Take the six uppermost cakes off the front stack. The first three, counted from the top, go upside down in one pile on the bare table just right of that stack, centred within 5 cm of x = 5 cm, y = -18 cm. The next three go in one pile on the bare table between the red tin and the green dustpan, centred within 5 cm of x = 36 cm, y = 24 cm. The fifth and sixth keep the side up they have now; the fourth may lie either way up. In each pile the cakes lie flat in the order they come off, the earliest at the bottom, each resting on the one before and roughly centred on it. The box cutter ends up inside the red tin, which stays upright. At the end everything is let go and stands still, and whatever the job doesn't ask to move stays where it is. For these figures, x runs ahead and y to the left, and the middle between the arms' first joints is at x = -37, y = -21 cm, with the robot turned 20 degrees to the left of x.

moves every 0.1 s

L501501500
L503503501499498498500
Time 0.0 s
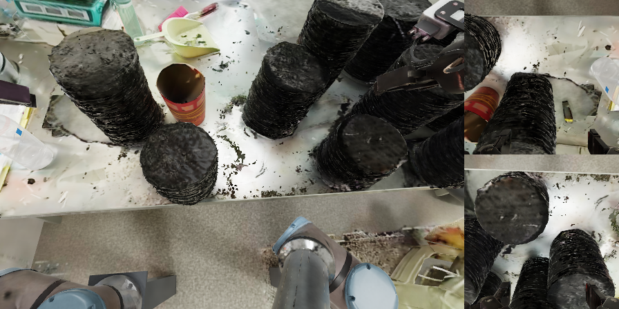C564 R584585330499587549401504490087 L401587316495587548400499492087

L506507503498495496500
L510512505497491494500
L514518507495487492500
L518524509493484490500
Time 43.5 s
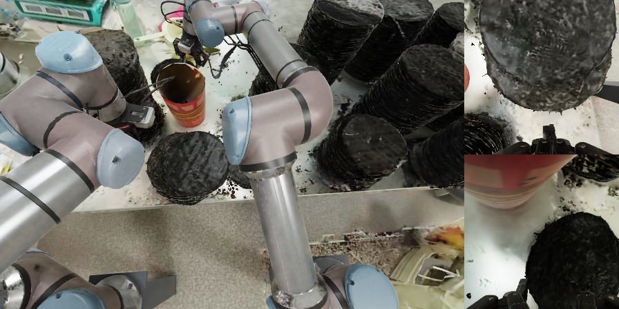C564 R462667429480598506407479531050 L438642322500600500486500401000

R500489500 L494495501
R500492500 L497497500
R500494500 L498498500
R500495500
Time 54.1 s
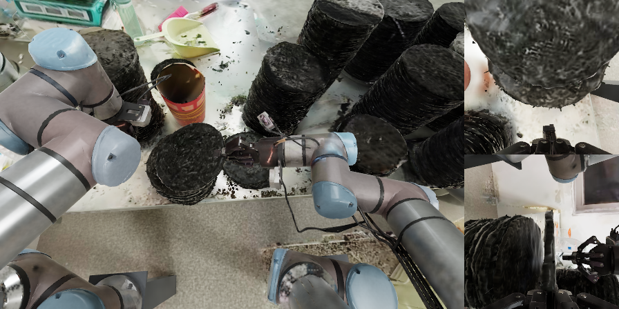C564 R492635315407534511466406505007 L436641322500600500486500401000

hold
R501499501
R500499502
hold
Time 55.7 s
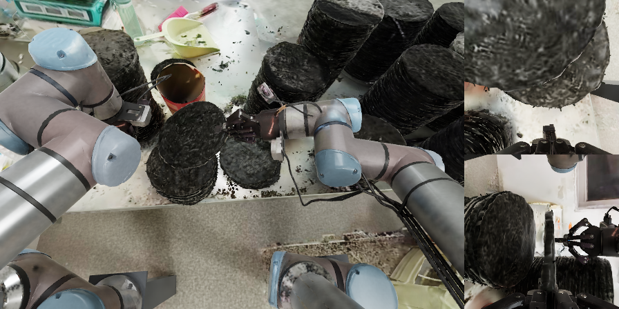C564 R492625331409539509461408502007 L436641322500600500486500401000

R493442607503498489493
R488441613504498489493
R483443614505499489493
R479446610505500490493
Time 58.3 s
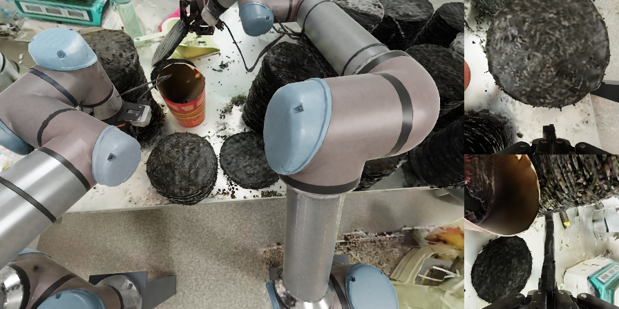C564 R460624421433572515429431514007 L436641322500600500486500401000

R439582558495512488493
R445575547496511490493
R457559533497509492493
R472540521498506495493
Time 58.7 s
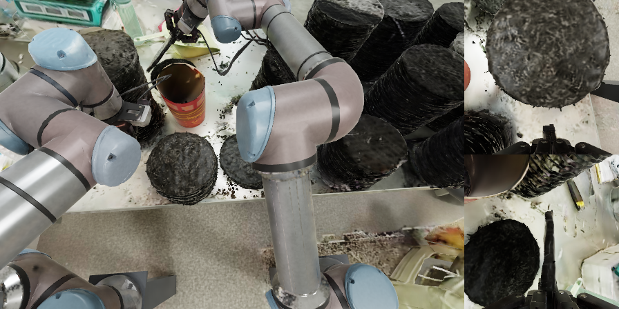C564 R447641433441578518425438523007 L436641322500600500486500401000

R483524511499504497493
R492513506
R496506503
R498503501
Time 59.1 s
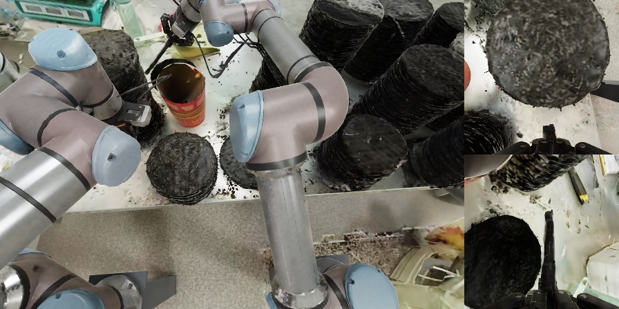C564 R444645435442580519424439525007 L436641322500600500486500401000

R499502501
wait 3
R501507500 L500505500
R501513500 L500510500
R501518500 L501514500
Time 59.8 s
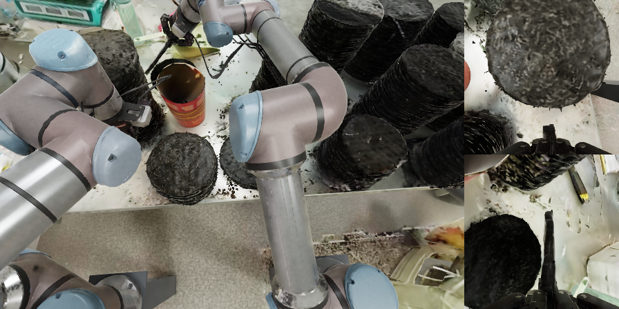C564 R444647435443580519424439525007 L437642323500600500486500401000

R501521499 L500516500
R505521498499500497493 L500518500
R510519496498500495493 L500519500
R514518495497500493493 L500521500
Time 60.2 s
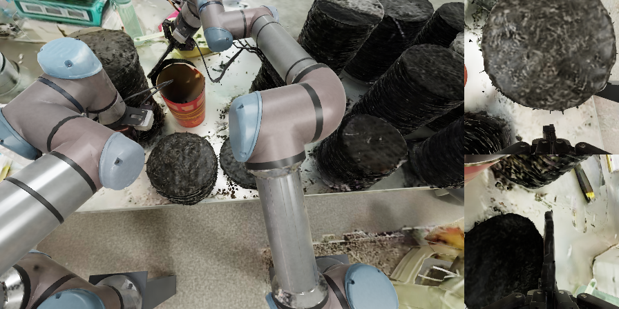C564 R445651435444581519423441526007 L437646323500600500486500401000

R513515494497500493493 L500517500
R515515494497500492493 L500518500
R517515493497500492493 L500518500
R518517493497500491492 L500519499
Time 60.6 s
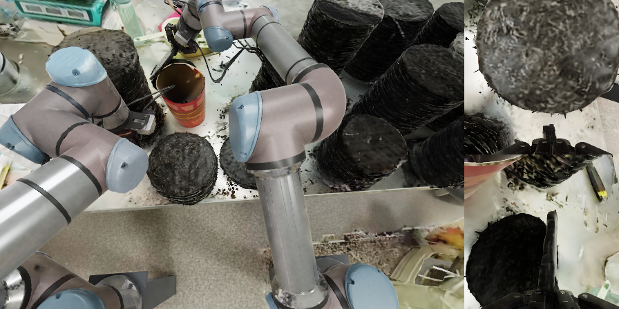C564 R448654434448584517421445527009 L437650323500600500486500401000

R516515493497500492490 L500517499
R516516493497500492489 L502514499
R516517493497500491488 L504512499
R517518493496500491487 L505510499
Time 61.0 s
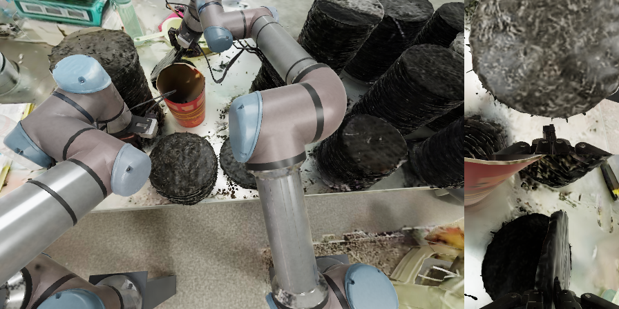C564 R452658433455588515417452528014 L437654323500600500486500401000

R515516494497500492486 L505507499
R515517494497500491485 L509505498
R514518495497500491483 L514503498
R515520494496500490483 L518502497
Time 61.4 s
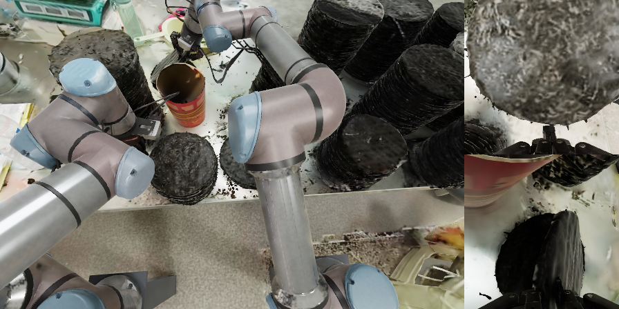C564 R455661431461591514414458529018 L439655322500600500486500401000

R513518495497500492482 L517501497
R512519495496499491481 L518501497
R512520495496499491480 L519501497
R513522495496499490479 L521501497
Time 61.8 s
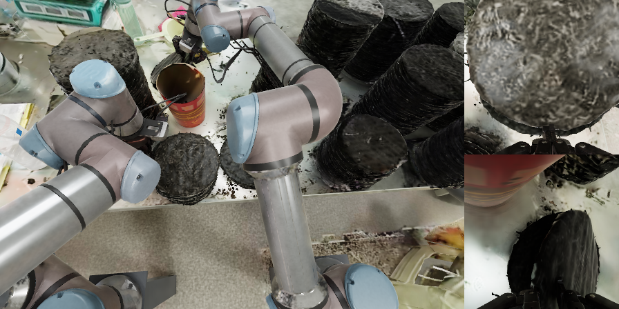C564 R458665431467594511411466529022 L443655322500600500486500401000

R511519495497500492478 L518501497
R510520495497500492490 L519500497
R509521495497500492490 L520500497
R510522495496500491490 L522500497
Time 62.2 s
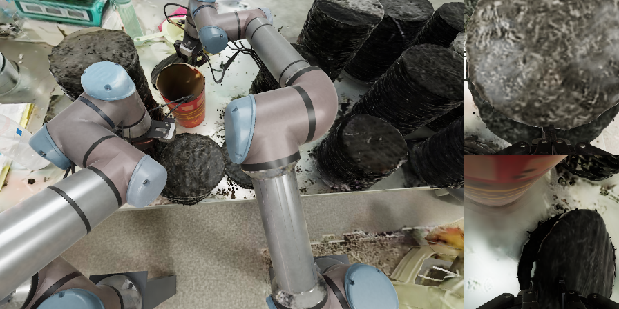C564 R460669430473596510409471530025 L447656321500600500486500401000

R508519496496500492490 L519500498
R506514496497500494490 L510498499
R503510497498500496490 L501496501
R502507498499500498524 L492493502
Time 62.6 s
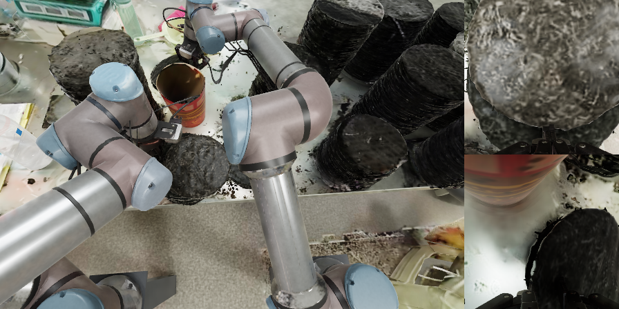C564 R462673429479597507407478531026 L451655321500600500486500401000

R501505498499500499524 L487490502
R501504499499500499524 L483487502
R501503499499500499524 L483486503
R500502499500500500516 L486488502
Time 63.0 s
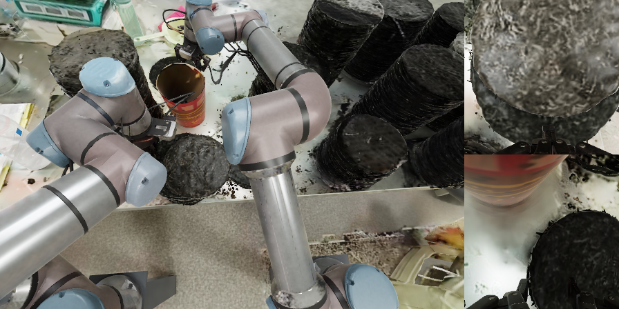C564 R462674429480598507407479531050 L448653321500600500486500401000

R500494499 L486488502
R500488499 L485487502
R500482499 L484486502
R500477499 L483485503
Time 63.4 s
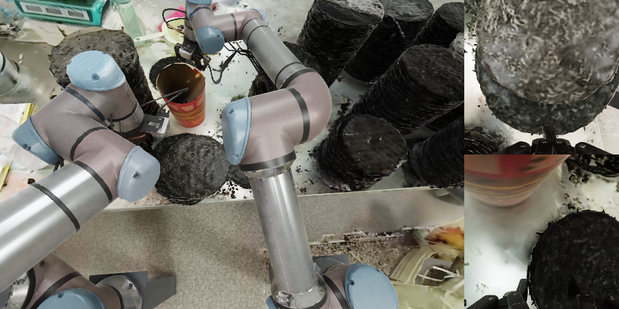C564 R462672429480598507407479531050 L444650321500600500486500401000

R500474500 L482485503
R500473500 L481484503
R500472500 L481484503
R500472500 L481484503
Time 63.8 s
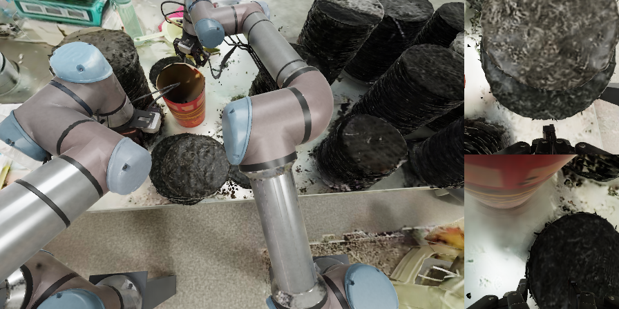C564 R462667429480598507407479531050 L440647322500600500486500401000

R500478500 L486488502
R500484500 L491491501
R500490500 L495495501
R500493500 L497497500
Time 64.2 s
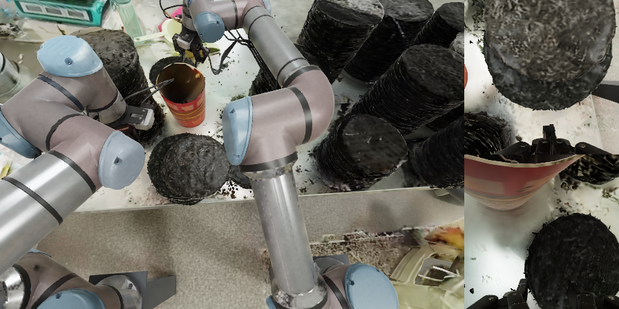C564 R462663429480598507407479531050 L437644322500600500486500401000

R500495499 L498498500
R500497499
hold
hold
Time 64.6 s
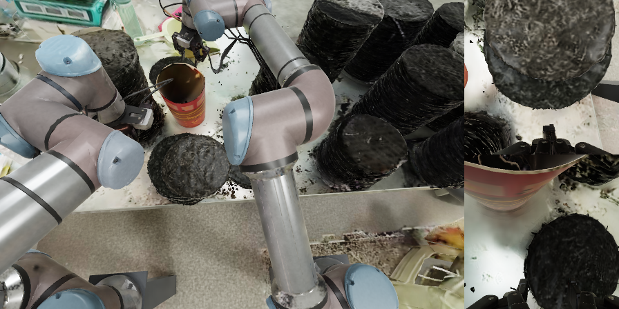C564 R462662429479598507407478531050 L437644322500600500486500401000

hold
hold
hold
hold
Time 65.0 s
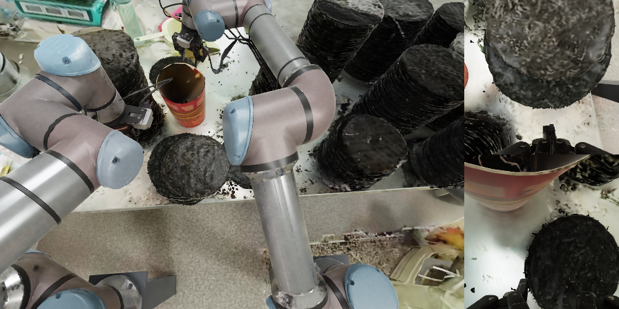C564 R462662429479598507407478531050 L437644322500600500486500401000

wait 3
R502498499
R506493495499498500500
R513485488498496501500
R521476479498493503500
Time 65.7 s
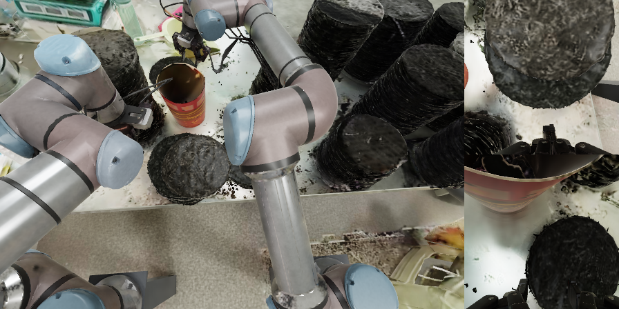C564 R462661428479598506407478530050 L437644322500600500486500401000

R530467468497490504500
R538460455497488506500
R544454443497486507500
R549451429497484509500
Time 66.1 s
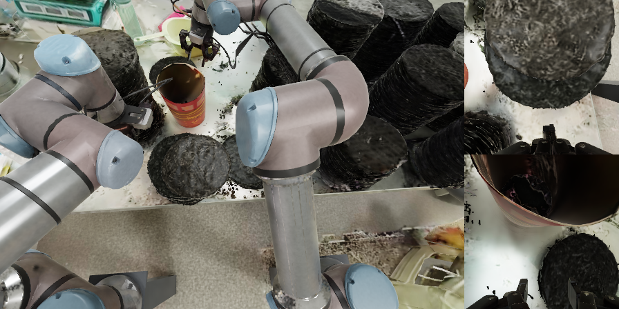C564 R471651418474597501406475521050 L437644322500600500486500401000

R552450417497483511500
R553452404498482512500
R552456393499482513500
R550462384500482514500
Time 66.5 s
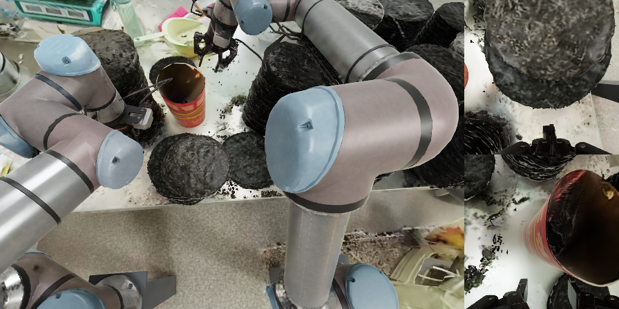C564 R484639396466594495406466508050 L437644322500600500486500401000

R537473409500486511500
R533479406501487512500
R529485403501487512500
R528490394502487513500
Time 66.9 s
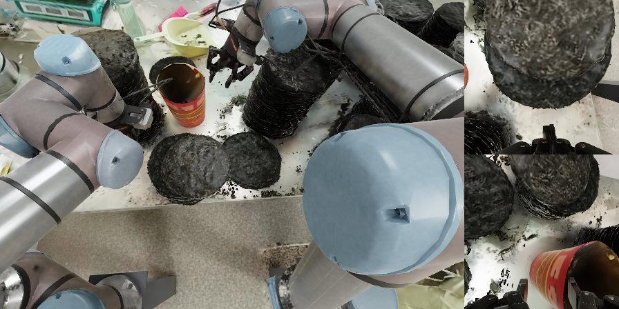C564 R493633373457590491410457497050 L437644322500600500486500401000

R525495390503487514500
R521501392504488514500
R516506401504489513500
R512508414504491511500
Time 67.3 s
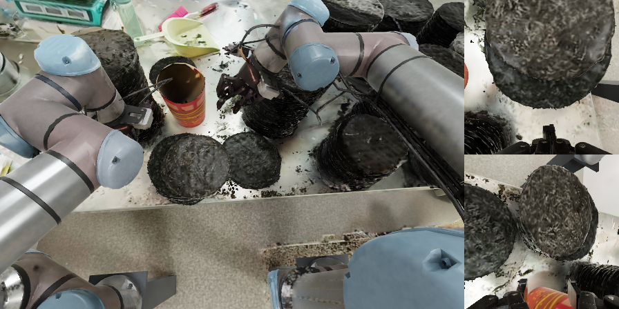C564 R499632347448585488416447486050 L437644322500600500486500401000

R508509430503493509500
R505508449503495506500
R503506467502497504500
R502504481501498502500
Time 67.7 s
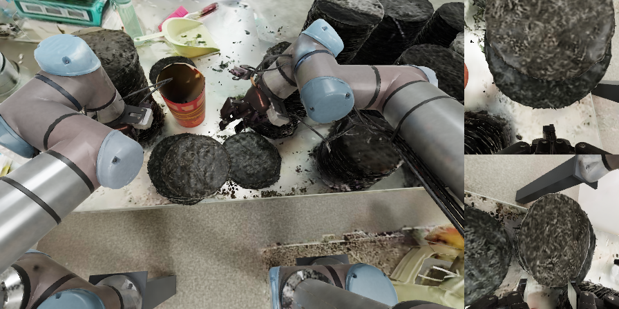C564 R500634333444582488420442481050 L437644322500600500486500401000

R501502491
R501501496
hold
hold
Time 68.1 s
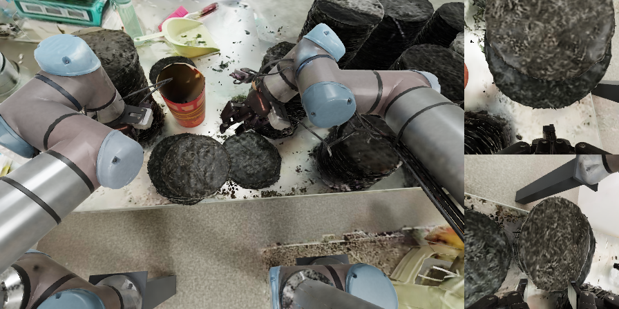C564 R501634332443581488421442480050 L437644322500600500486500401000

hold
R502505497499501502500
R506515489496502507500
R511529479494504514500
R515541468492508523500
R517548459492512531500
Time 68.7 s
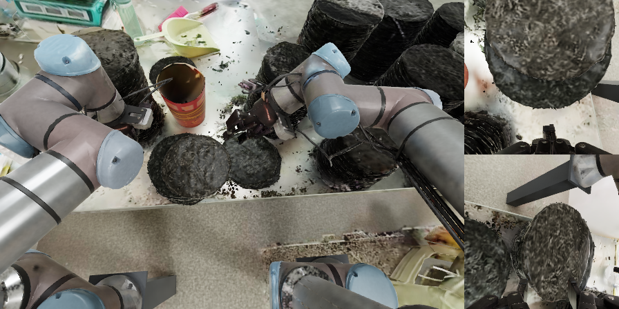C564 R503640327435574486427433486050 L437644322500600500486500401000

R515550456494518537500
R511546458497523539500
R507538464500526537500
R504529472502526532500
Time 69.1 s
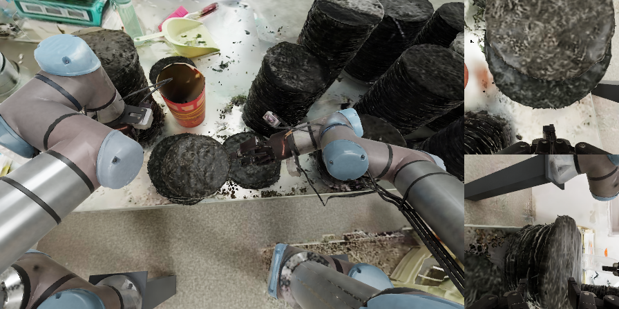C564 R506651318416553493447415498050 L437644322500600500486500401000

R502520481503522524500
R501512489502515516500
R501507494502509509500
R501504498501505505500
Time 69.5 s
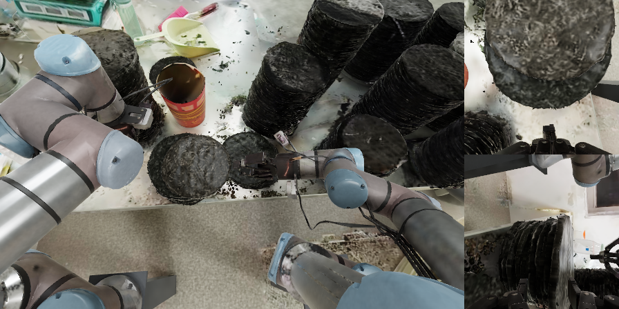C564 R507655313407536510465407504050 L437644322500600500486500401000

R500502499501502502500
hold
hold
hold
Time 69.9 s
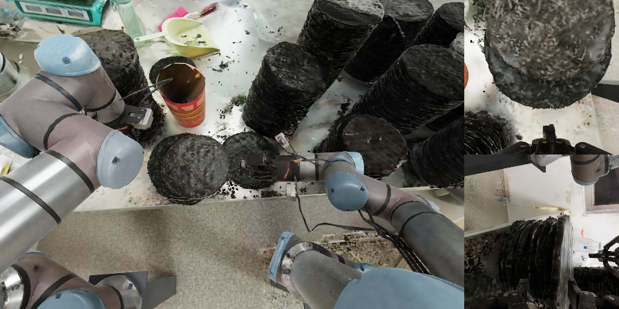C564 R507656313407534511466406504050 L437644322500600500486500401000

hold
R494500501500500500495
R488501502500500500495
R483501502499500500495
R479501502
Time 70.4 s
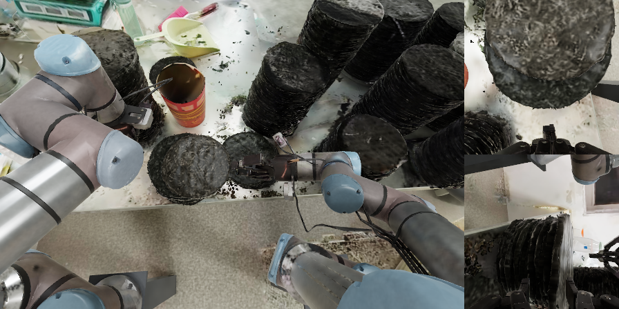C564 R504656313407535511466406504045 L437644322500600500486500401000

R482501501
R481501501
R480501501
R479501502
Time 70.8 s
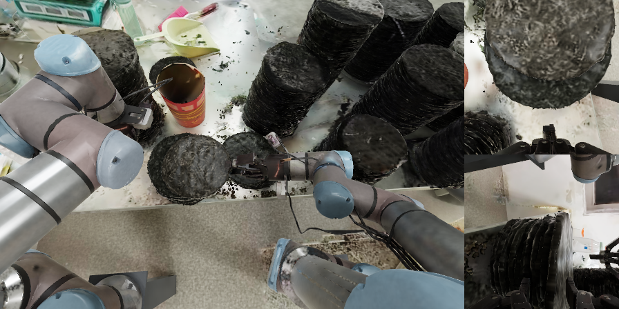C564 R501656314407535511466406504045 L437644322500600500486500401000

R477502502
R481501502
R487501501500500501472
R492500500500500501472
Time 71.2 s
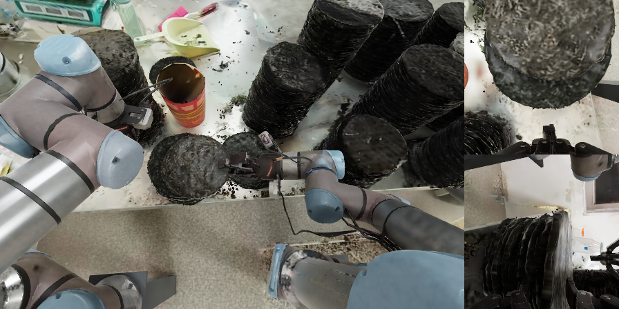C564 R495657314407534511466406504045 L437644322500600500486500401000

R496500500500500501472
R498500500
R499500500500500500489
hold
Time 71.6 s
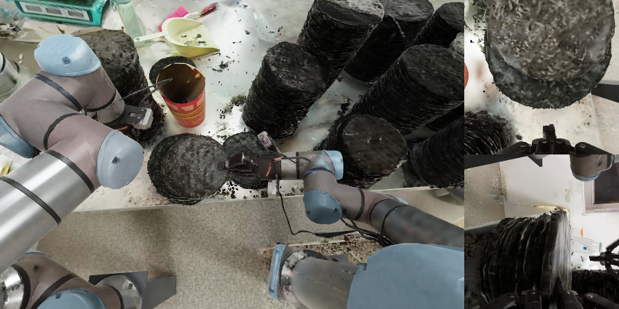C564 R495656314407534511466406504018 L437644322500600500486500401000

hold
hold
hold
hold
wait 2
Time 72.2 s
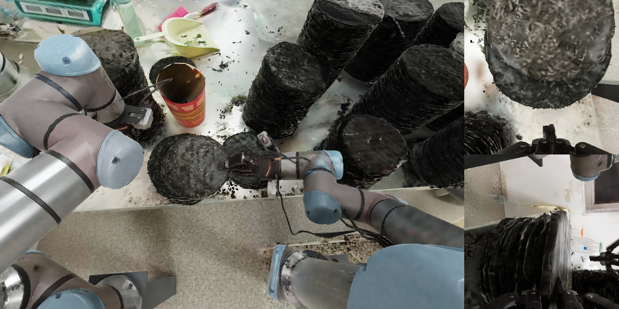C564 R495656314407534511466406504018 L437644322500600500486500401000

R500495500499500500482
R500489500499500500482
R500483500500500500482
R500482501
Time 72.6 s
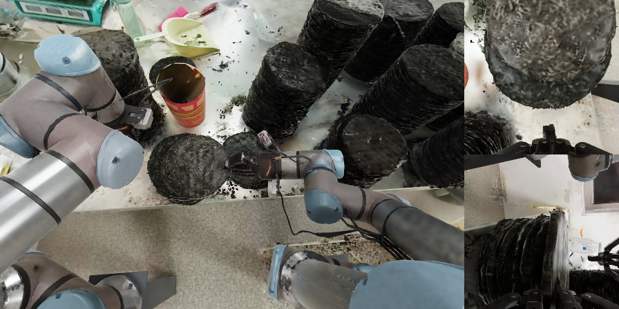C564 R495655314407534511466406504014 L437644322500600500486500401000

R499480501500500500485
R498479501500500500486
R497477501500500500486
R497479501500500500487
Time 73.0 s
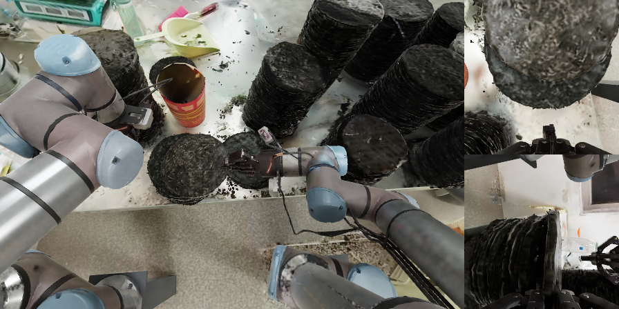C564 R494650314407534511466406504011 L437644322500600500486500401000

R496478501
R495477501
R494476501
R495478502
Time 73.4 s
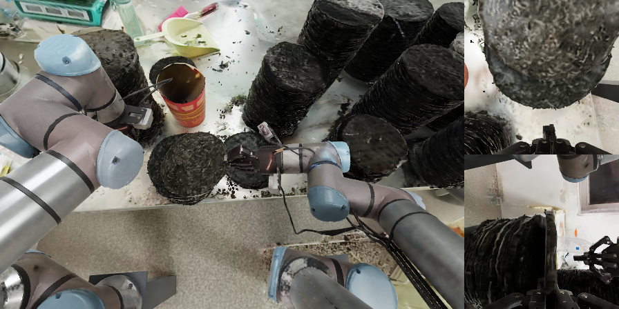C564 R493645314407534511466406504008 L437644322500600500486500401000

R496478501501500500492
R497477501501500500492
R498478501501500500493
R499483501
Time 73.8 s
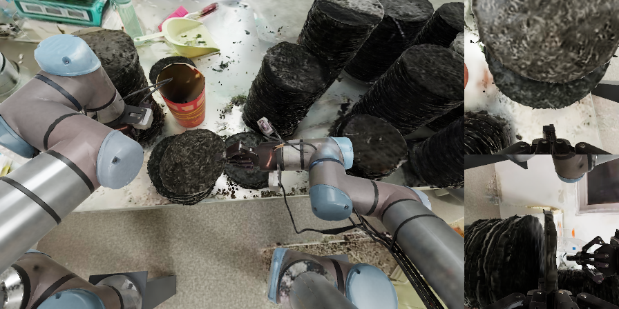C564 R492640314407535511466406504007 L437644322500600500486500401000

R500488501
R500492501
R500495501
R500497501
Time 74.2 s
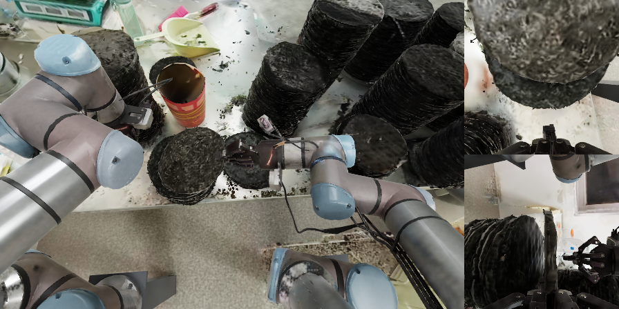C564 R492638314407535511466406504007 L437644322500600500486500401000

R500498501
R500498501
R500498501
R500498501
R500498501
R500498501
hold
R500496504
R501490514
R503480529500500498493
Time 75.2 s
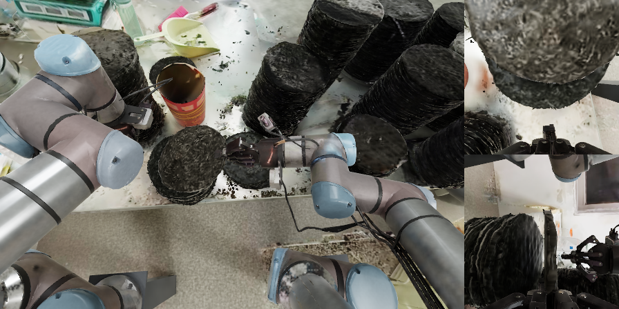C564 R492637316407535511466406504007 L437644322500600500486500401000

R504468547499499496493
R504456566499499495493
R503446581499499493493
R501438594500499493493
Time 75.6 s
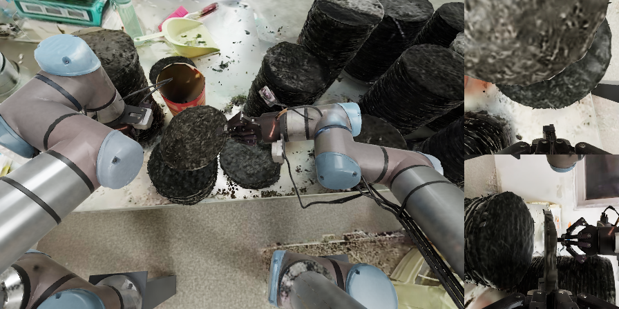C564 R493628327408537510463407504007 L437644322500600500486500401000

R497432602500500492493
R493430606501500492493
R490430606501501492493
R486433601501501493493
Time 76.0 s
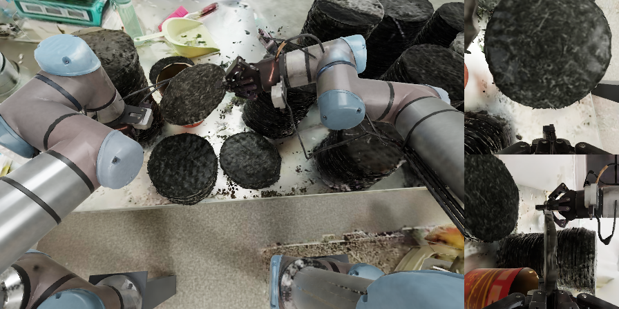C564 R492610355411544510456410503007 L437644322500600500486500401000

R484439593501502494493
R484446581501502495493
R485457566501502495493
R488469548501502497493
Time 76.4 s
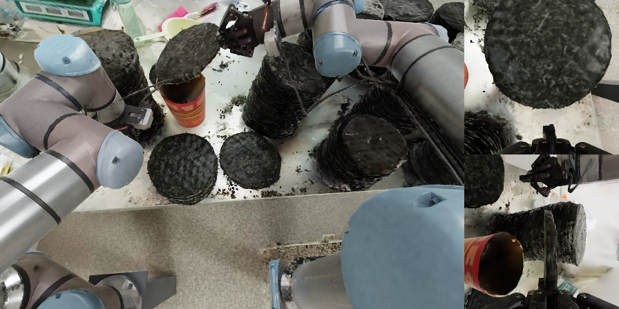C564 R488596375413548512452412503007 L437644322500600500486500401000

R492481531
R495490518
R498496510
R499499505
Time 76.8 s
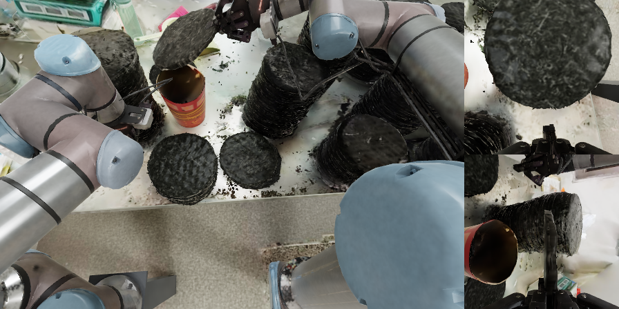C564 R486592381414548513451413503007 L437644322500600500486500401000

R500501502
hold
R500502500
R501502499
R501502499
R501502499
R501502499
R501503499
R501503499
R501502499
R499504503499500499493
R494510516498500496493
